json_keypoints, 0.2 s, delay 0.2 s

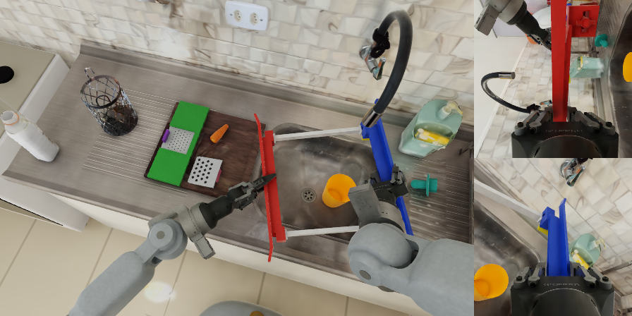R 544 -165 334, 83 -21 -52, 23 -71 66, 38. L 460 91 300, 69 -71 13, 6 -12 -99, 22. Camera 173 102 1025, 40 11 -91, 27 -96 0
{"right": {"points": [444.2, -139.6, 396.1, 536.9, -144.6, 314.6, 550.3, -186.1, 353.4]}, "left": {"points": [376.9, 176.5, 284.8, 460.9, 88.5, 279.6, 458.5, 93.7, 321.2]}}

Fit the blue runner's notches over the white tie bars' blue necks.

{"right": {"points": [442.6, -139.5, 390.8, 539.2, -158.1, 321.3, 543.9, -172.3, 334.5]}, "left": {"points": [376.9, 176.5, 284.5, 460.2, 89.7, 290.3, 459.0, 92.2, 310.1]}}
